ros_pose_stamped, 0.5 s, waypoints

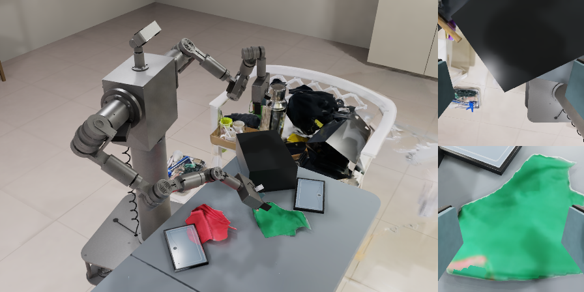R 541 -5 102, 60 42 -68, 58 -82 0, 73. L 395 407 312, 3 0 -100, 0 -100 0, 82. Camera 878 -1468 1406, -29 77 -56, 94 35 0
right_pose: {position: {x: 0.5405, y: -0.0046, z: 0.1015}, orientation: {x: -0.875, y: -0.277, z: -0.379, w: 0.122}}
right_gripper: {position: 0.0727}
left_pose: {position: {x: 0.3945, y: 0.4074, z: 0.3125}, orientation: {x: -1.000, y: 0.000, z: -0.016, w: 0.002}}
left_gripper: {position: 0.0820}

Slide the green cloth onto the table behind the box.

right_pose: {position: {x: 0.5422, y: -0.0049, z: 0.0339}, orientation: {x: -0.875, y: -0.278, z: -0.377, w: 0.124}}
right_gripper: {position: 0.0733}
left_pose: {position: {x: 0.3942, y: 0.4077, z: 0.3122}, orientation: {x: -1.000, y: 0.000, z: -0.016, w: 0.003}}
